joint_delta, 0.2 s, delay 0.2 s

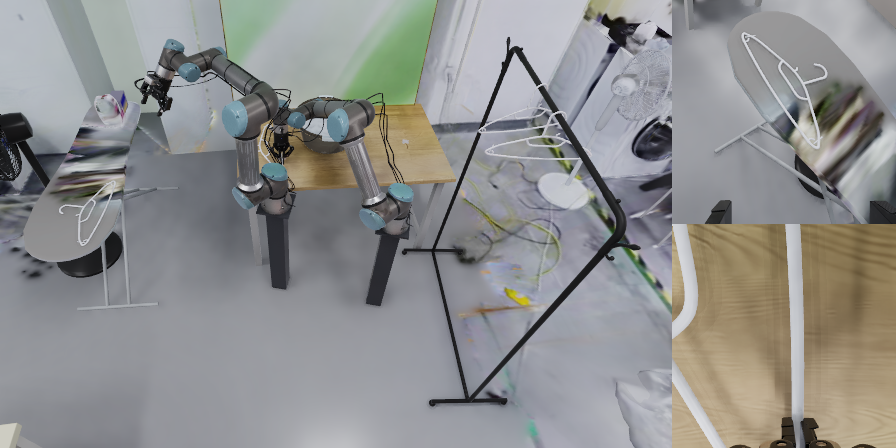R joints 142 -54 81 -106 -82 212, 260 324 50, -24 -7 -97, 33 -94 -1, 7. L joints 145 -92 91 -97 -59 76, 76 862 394, -33 41 -85, 37 88 28, 87. Camera -1387 -127 1539, 65 5 -76, 16 -98 7

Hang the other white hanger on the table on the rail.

R479421514525501539493 L500500500500500500501
